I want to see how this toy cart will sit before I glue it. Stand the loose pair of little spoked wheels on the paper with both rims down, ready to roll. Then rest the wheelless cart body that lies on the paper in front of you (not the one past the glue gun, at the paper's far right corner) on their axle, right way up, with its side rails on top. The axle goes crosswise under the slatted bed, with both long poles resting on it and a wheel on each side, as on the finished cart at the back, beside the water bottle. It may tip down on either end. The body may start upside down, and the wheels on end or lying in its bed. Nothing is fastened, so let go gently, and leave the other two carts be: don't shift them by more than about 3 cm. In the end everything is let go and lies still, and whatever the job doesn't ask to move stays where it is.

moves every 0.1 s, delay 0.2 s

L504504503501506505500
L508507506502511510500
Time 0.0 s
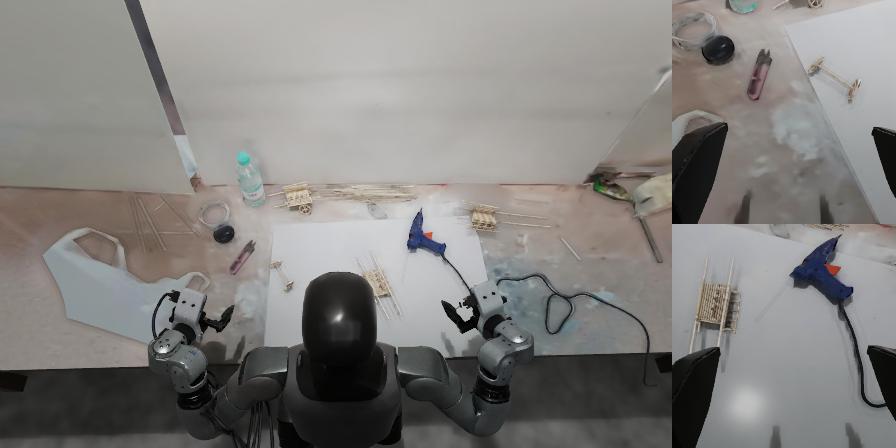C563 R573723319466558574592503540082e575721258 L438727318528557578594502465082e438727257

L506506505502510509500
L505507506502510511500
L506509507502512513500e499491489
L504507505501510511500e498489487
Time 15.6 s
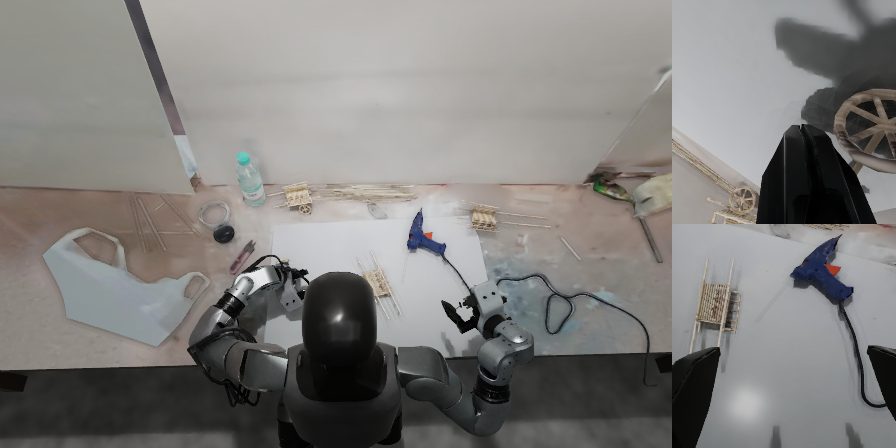C563 R573723319466558574592503540082e575721258 L477768349538584538416549478000e435722295

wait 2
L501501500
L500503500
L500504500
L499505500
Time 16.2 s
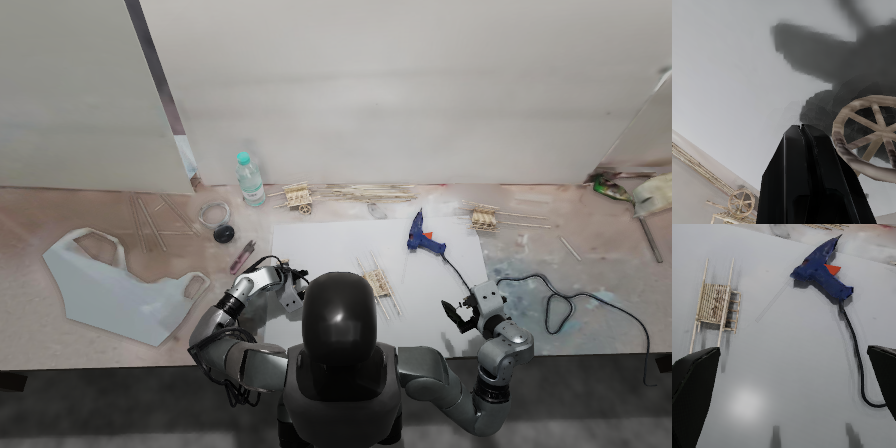C563 R573723319466558574592503540082e575721258 L477769348539584538416549478000e435722295

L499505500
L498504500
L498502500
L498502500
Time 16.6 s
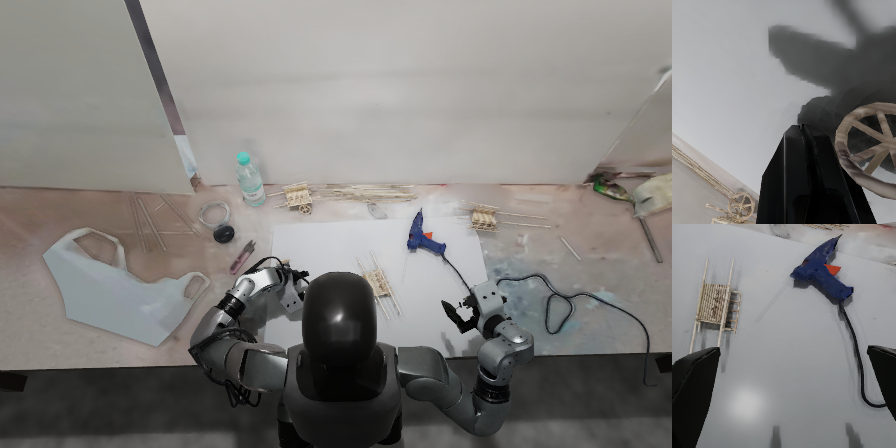C563 R573723319466558574592503540082e575721258 L477770348539584538416549478000e435723295

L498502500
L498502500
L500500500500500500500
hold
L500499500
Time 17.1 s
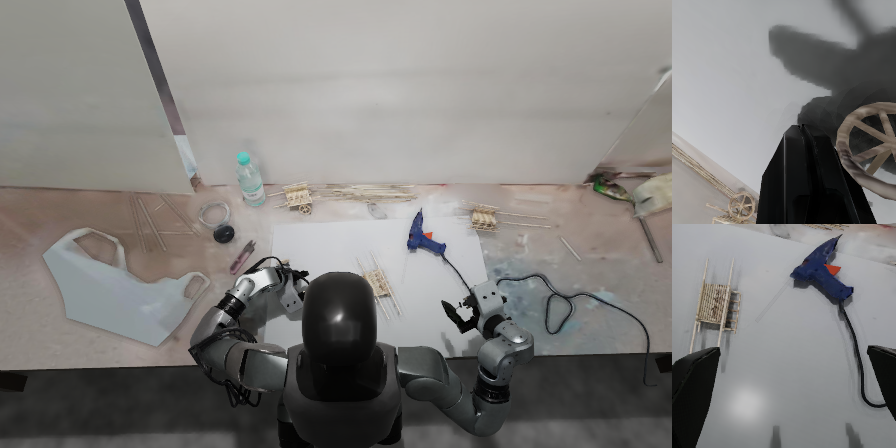C563 R573723319466558574592503540082e575721258 L477770348539583538416550478000e435723295

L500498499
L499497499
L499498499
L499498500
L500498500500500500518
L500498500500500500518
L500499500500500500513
